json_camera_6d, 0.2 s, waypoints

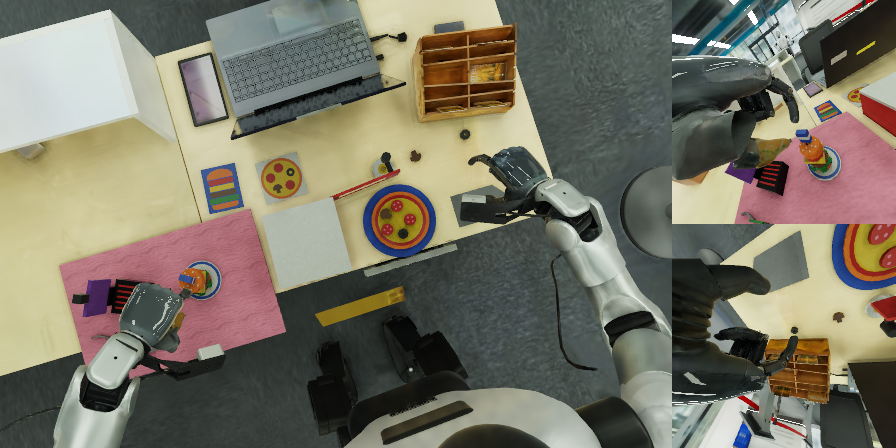R 298 -84 1135, -34 9 94, -41 -91 -6, 67, tips 23 95 132, 19 169 137, 2 107 74, -20 110 78, -39 109 74. L -289 157 1057, -1 1 100, -22 98 -1, 28, tips 55 -112 115, 58 -147 129, 28 -105 68, 7 -114 72, -12 -119 68. Camera 1263, 0 -6 -100
{"right": {"position": [0.298, -0.084, 1.135], "rotation": [-0.847, 0.405, -0.345, -0.410, -0.910, -0.061], "gripper": 0.067, "thumb": [0.023, 0.095, 0.132], "index": [0.019, 0.169, 0.137], "middle": [0.002, 0.107, 0.074], "ring": [-0.020, 0.110, 0.078], "little": [-0.039, 0.109, 0.074]}, "left": {"position": [-0.289, 0.157, 1.057], "rotation": [0.975, 0.221, 0.007, -0.221, 0.975, -0.009], "gripper": 0.028, "thumb": [0.055, -0.112, 0.115], "index": [0.058, -0.147, 0.129], "middle": [0.028, -0.105, 0.068], "ring": [0.007, -0.114, 0.072], "little": [-0.012, -0.119, 0.068]}}

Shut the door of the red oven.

{"right": {"position": [0.245, -0.091, 1.159], "rotation": [-0.830, 0.439, -0.345, -0.432, -0.896, -0.101], "gripper": 0.073, "thumb": [0.024, 0.096, 0.132], "index": [0.019, 0.168, 0.137], "middle": [0.002, 0.107, 0.074], "ring": [-0.020, 0.110, 0.078], "little": [-0.039, 0.109, 0.074]}, "left": {"position": [-0.289, 0.157, 1.058], "rotation": [0.975, 0.220, 0.008, -0.220, 0.975, -0.009], "gripper": 0.033, "thumb": [0.055, -0.113, 0.114], "index": [0.058, -0.147, 0.129], "middle": [0.028, -0.105, 0.068], "ring": [0.007, -0.114, 0.072], "little": [-0.012, -0.119, 0.068]}}
